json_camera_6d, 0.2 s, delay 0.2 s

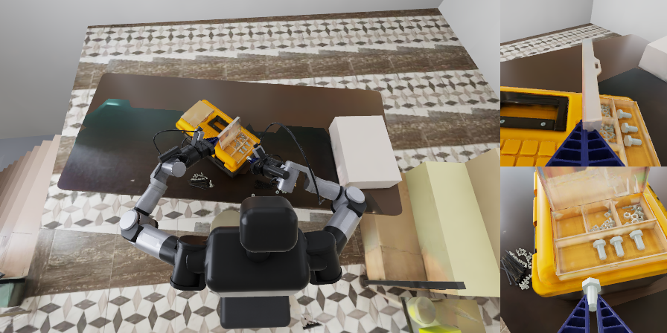R 3 -35 1194, -59 -30 75, 75 -56 36, 9. L -155 -142 1174, 65 -55 53, 76 54 -37, 2. Camera 1336, 1 -40 -92
{"right": {"position": [0.003, -0.035, 1.194], "rotation": [-0.313, -0.770, -0.556, 0.748, -0.560, 0.355], "gripper": 0.009}, "left": {"position": [-0.155, -0.142, 1.174], "rotation": [0.079, -0.639, -0.765, 0.756, 0.539, -0.371], "gripper": 0.002}}

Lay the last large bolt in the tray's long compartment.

{"right": {"position": [-0.058, -0.062, 1.230], "rotation": [-0.280, -0.590, -0.757, 0.636, -0.705, 0.314], "gripper": 0.000}, "left": {"position": [-0.155, -0.142, 1.174], "rotation": [0.082, -0.638, -0.765, 0.756, 0.540, -0.369], "gripper": 0.000}}
